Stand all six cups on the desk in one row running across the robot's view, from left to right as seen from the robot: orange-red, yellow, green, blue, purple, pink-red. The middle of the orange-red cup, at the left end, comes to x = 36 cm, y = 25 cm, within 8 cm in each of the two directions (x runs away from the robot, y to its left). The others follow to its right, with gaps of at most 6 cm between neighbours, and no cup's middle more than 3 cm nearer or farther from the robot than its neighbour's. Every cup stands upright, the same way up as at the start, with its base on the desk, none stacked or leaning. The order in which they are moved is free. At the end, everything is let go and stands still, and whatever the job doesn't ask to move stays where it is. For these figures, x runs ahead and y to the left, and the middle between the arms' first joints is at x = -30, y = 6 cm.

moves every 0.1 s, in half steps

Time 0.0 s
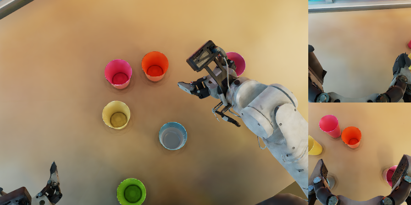C577 R525741330445558559574502567121e608736239 L427735264458526587590497544120e490728141

R492506505e498500503
R474522514502494501500e496500514
R452544527505488503500e494500525
R437564531505484503500e490498534
R433576531505484503500e487498539
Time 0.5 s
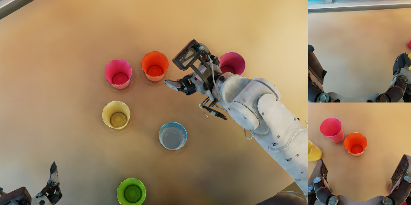C577 R515751336438554556568501574121e607736243 L427735264458526587590497544120e490728141

R437578529504484505500e488496542
R447574523502484504500e490496539
R465560518503490502500e490496531
R481538512502494501500e494496520
R492518505e496498510
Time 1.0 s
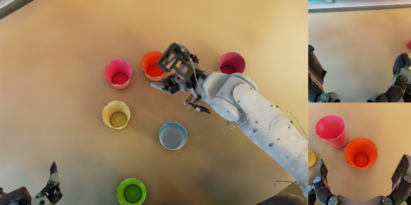C577 R504765340430550551560501580121e604735251 L427735264458526587590497544120e490728141

R500502504
hold
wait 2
R489518510
R479538518
R471550515
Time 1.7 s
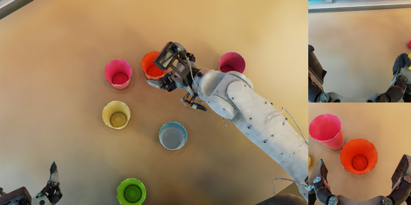C577 R502770343430550551560501580121e601735253 L427735264458526587590497544120e490728141

R471548515
R476540511500500500492
R482532510500500500492
R487522506498500499460
R491512504500500500460
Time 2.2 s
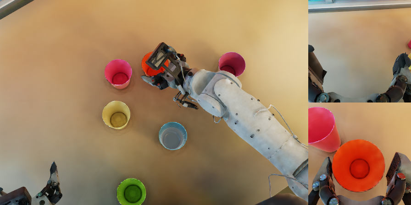C577 R498778346431550552560501580094e596735256 L427735264458526587590497544120e490728141

R493504500500500500460
R497502498498500499460
R496484495500500500460
R496466495500500500460
R485434493
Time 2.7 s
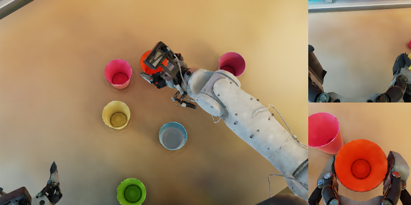C577 R497773345431551551560501580086e595735256 L427735264458526587590497544120e490728141

R481412493
R465406485
R453412480
R440420471
R433426467
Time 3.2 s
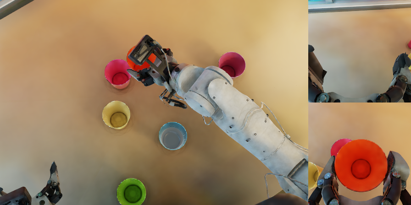C577 R487754340432551552561501579086e591734256 L427735264458526587590497544120e490728141

R456454477
R482482491
hold
hold
R476502489499498502490e490498505
R414504460495490504490e460490518
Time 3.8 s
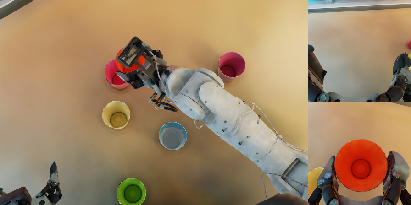C577 R479750337430550550559502581086e585733258 L427735264458526587590497544120e490728141

R348504423491482506490e429478531
R315498399495478504490e407466538
R325496399504478498490e405456537
R364496416508482495490e419456531
R420496451508490495490e449468520
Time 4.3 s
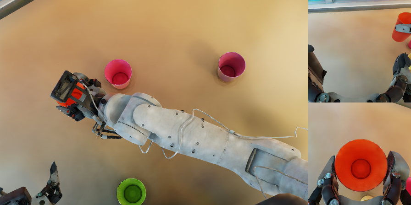C577 R441751315423551538546503589085e566726265 L427735264458526587590497544120e490728141

R470498483505496496490e479486508
R493498496
hold
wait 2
R485514490
R470530483501500503490
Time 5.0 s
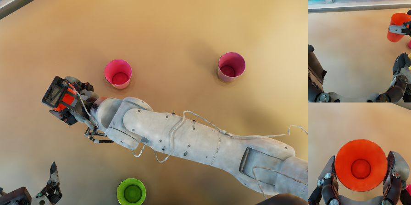C577 R437752313423550539545501589085e562724265 L427735264458526587590497544120e490728141

R468540480
R471544482
R475546487
R477546488
R481550488
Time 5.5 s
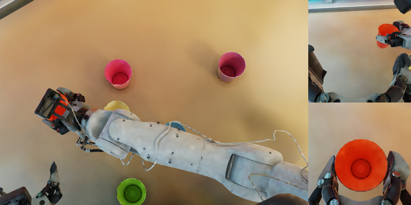C577 R430764309422550539545502589085e555721262 L427735264458526587590497544120e490728141

R484550488
R489552491
R492552495
R495542497
R498532499
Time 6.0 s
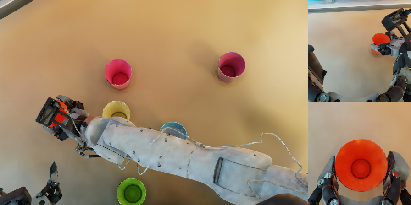C577 R428776308422550539545501589085e549718259 L427735264458526587590497544120e490728141

R499520502
R499514502
R499506502500500500522
R501506498498500499522
R509490496498500499518
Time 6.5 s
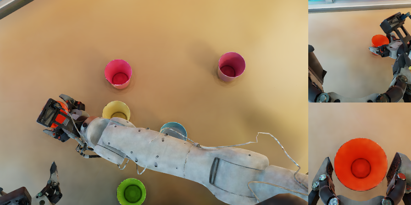C577 R428778308423550538545501589104e549717259 L427735264458526587590497544120e490728141

R517472492
R534442488e573542523
R548422483e586542529
R560416507503512502515
R566422535502530504515
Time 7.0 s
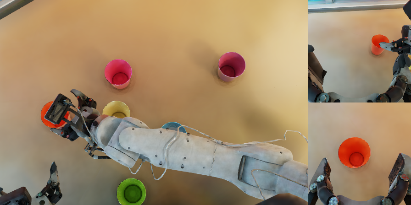C577 R439761308426551545552501585115e563725263 L427735264458526587590497544120e490728141

R571432549501536503509
R571434557499536502500
R541462536500520500500
R510486511
hold
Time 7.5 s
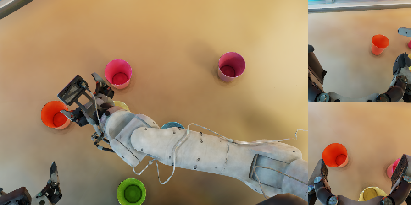C577 R450751317436550558568501574119e569727263 L427735264458526587590497544120e490728141

hold
R530516524495510497500e510508492
R600552570484528488500e528520478
R664586599477542481500e544530464
R653580580480538483500e541524469
R576542534488518493500e520512484
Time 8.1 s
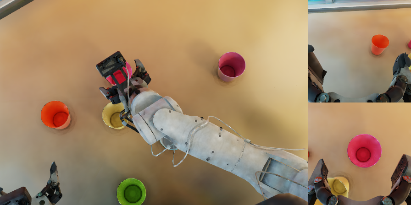C577 R477765333457564564583500555119e575731259 L427735264458526587590497544120e490728141

R515506507
hold
hold
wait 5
R493518507
R487538518
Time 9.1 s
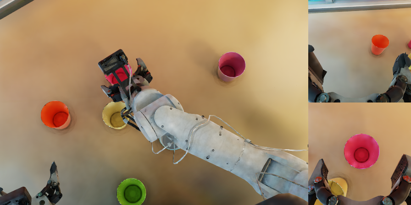C577 R476768334457564563584501555119e574731258 L427735264458526587590497544120e490728141

R486550522
R486550522
R488540519500502500494
R493532515500502500494
R495522511500500500460
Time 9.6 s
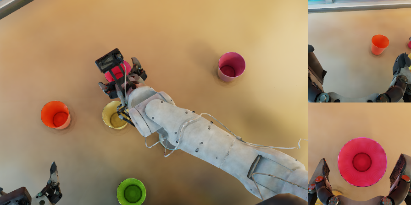C577 R473777339457564564584502555108e569730259 L427735264458526587590497544120e490728141

R497514508501500498460
R500506504501500498460
R499500502500500500460
R503484502500500500460
R507468504500500500460
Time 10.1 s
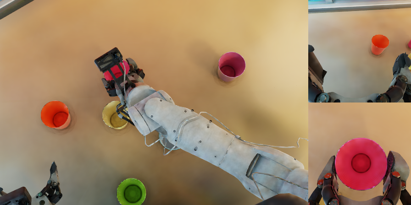C577 R473776339457565563584502555085e569729260 L427735264458526587590497544120e490728141

R524448518
R539440527
R528460523
R511486509
hold
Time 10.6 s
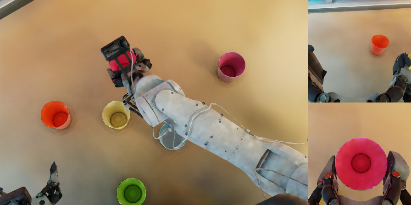C577 R478767343457564564584502555085e574729263 L427735264458526587590497544120e490728141

hold
R503502499
R503502499
R502502501
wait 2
R539508536498512499490e509498508
R636522617497542498490e534496529
R756526698498574496490e561488550
R683514637499550497490e544490535
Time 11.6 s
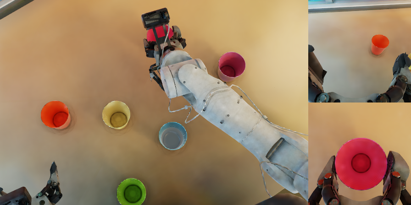C577 R509771367480566573597500526085e581728268 L427735264458526587590497544120e490728141

R705498625503554499490e546486536
R748488629503568502490e555482540
R689488594504546498490e543486530
R590488541502522501490e519492515
R538496515499510502490e506496506
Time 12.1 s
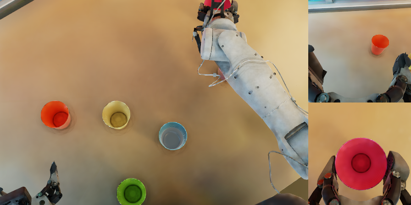C577 R549769388508565576599501489085e589726274 L427735264458526587590497544120e490728141

R524496511
hold
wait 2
R509520508
R519538515501502503490
R521542508
